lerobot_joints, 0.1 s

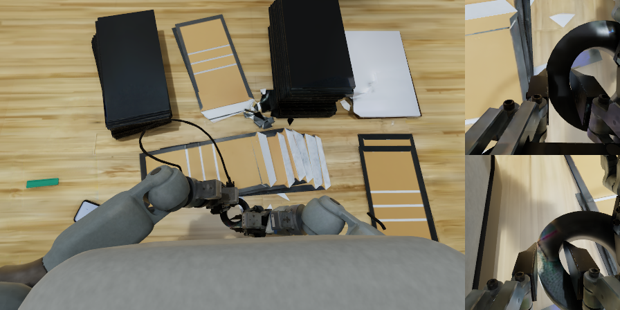R joints -88 51 -3 110 -18 -9 -44, 123 -5 134, 1 69 -72, 100 -1 0, 26. L joints 69 -53 15 -110 20 31 48, 193 -15 138, 0 -55 -84, -100 1 0, 20. Camera 96 24 946, 30 -4 -95, -4 -100 3
{"right_j1.pos": -88.1, "right_j2.pos": 50.8, "right_j3.pos": -3.2, "right_j4.pos": 109.9, "right_j5.pos": -18.4, "right_j6.pos": -8.9, "right_j7.pos": -43.7, "right_grip.pos": 25, "left_j1.pos": 69.0, "left_j2.pos": -53.3, "left_j3.pos": 15.1, "left_j4.pos": -110.1, "left_j5.pos": 19.8, "left_j6.pos": 30.9, "left_j7.pos": 48.4, "left_grip.pos": 20}

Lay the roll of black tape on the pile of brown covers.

{"right_j1.pos": -88.2, "right_j2.pos": 50.7, "right_j3.pos": -3.2, "right_j4.pos": 110.0, "right_j5.pos": -18.5, "right_j6.pos": -8.8, "right_j7.pos": -43.6, "right_grip.pos": 0, "left_j1.pos": 68.8, "left_j2.pos": -53.3, "left_j3.pos": 15.2, "left_j4.pos": -110.1, "left_j5.pos": 19.7, "left_j6.pos": 30.8, "left_j7.pos": 48.4, "left_grip.pos": 44}
